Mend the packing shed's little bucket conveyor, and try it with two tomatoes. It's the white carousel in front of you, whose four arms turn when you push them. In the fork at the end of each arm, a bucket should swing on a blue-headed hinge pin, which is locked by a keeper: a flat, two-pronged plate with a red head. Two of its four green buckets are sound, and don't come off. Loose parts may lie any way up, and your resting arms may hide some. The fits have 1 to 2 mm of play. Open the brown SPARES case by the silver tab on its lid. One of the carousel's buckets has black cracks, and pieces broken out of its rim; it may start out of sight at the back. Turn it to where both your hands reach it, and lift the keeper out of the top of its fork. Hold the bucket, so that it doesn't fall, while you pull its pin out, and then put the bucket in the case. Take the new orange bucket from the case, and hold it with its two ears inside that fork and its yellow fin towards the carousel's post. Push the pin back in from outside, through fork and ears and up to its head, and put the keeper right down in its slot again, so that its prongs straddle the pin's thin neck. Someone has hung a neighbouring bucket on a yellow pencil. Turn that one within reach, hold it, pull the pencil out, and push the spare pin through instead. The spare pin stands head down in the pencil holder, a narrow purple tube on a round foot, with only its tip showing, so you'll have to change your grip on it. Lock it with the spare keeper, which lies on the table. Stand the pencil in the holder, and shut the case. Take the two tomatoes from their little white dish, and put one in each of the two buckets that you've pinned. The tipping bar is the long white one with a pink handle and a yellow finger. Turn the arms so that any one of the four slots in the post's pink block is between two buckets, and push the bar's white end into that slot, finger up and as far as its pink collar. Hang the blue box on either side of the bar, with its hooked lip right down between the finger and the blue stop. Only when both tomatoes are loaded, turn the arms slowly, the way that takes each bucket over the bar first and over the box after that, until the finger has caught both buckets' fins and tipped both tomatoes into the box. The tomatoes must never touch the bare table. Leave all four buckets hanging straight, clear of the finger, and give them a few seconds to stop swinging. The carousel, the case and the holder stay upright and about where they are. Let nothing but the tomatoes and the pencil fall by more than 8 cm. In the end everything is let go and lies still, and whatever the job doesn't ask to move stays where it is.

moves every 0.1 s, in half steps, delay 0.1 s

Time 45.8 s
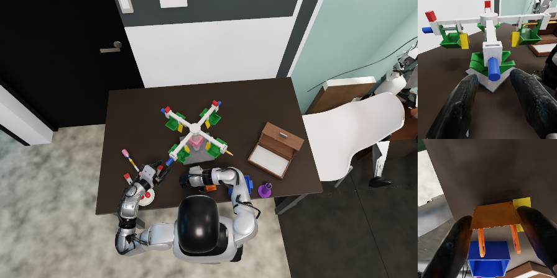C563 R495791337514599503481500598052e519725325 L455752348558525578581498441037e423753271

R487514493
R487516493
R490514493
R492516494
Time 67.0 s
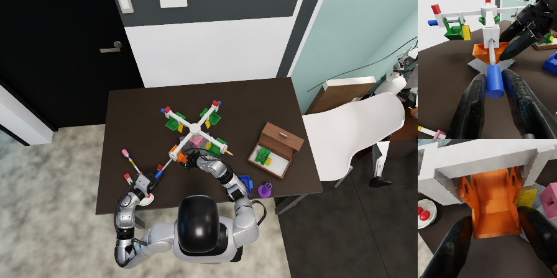C563 R471766360440568542559502581052e527745319 L450755340556525579581500442016e425752260

R500484500e505484511
R500490503e507486510
R500496500
hold
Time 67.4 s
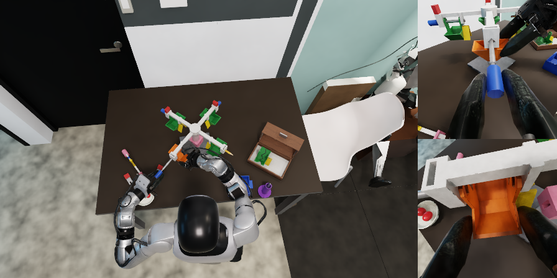C563 R471764360440568542559502581052e527743320 L450755340556525579581500442016e425752260

hold
hold
hold
hold
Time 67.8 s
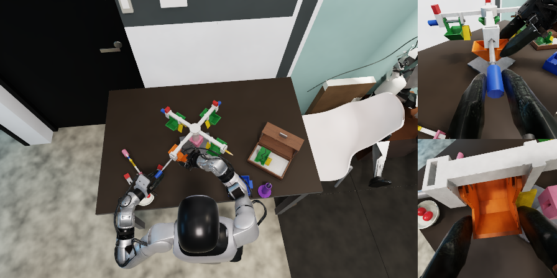C563 R471764360440568542559502581052e528743320 L450755340556525579581500442016e425752260

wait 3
L501500501
R500500500 L506500503
L508500509
L511500512
L513500513
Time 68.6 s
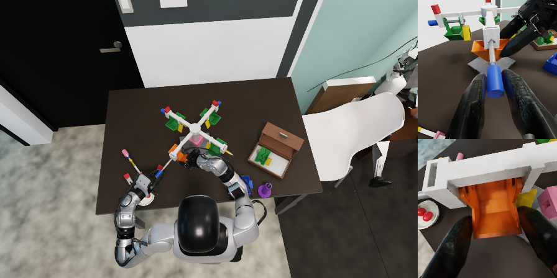C563 R471764360440568542559502581052e528743320 L450755341556525579581500442016e424752261

L513500513
L514500514
Re508490506 L512500516
Re511490506 L512500516
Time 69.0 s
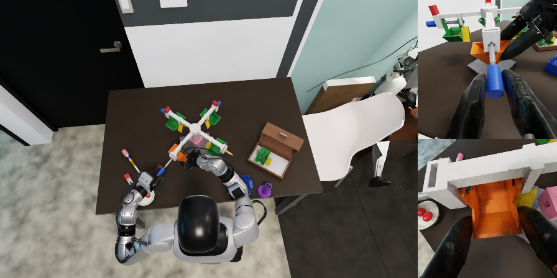C563 R471764361440568542559501581052e528743320 L452755343556525579581500442016e424753264

R497502497 L511500514
R497502497 L511502514
L511500514
L511500514
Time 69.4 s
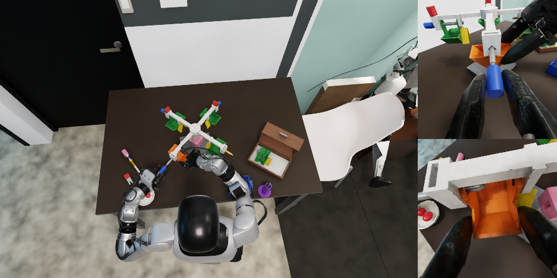C563 R471764360440568542558501581052e529742320 L454755346556525579581500442016e424753266

L510500513
L511500514
Re510490504 L513500513
Re511488506 L514500514
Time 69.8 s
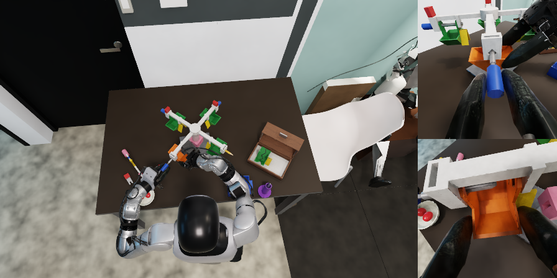C563 R471764360440568542559501581052e529742320 L455755348556525579581500442016e424754269

L511500514
L511500514
L511500514
L512500516
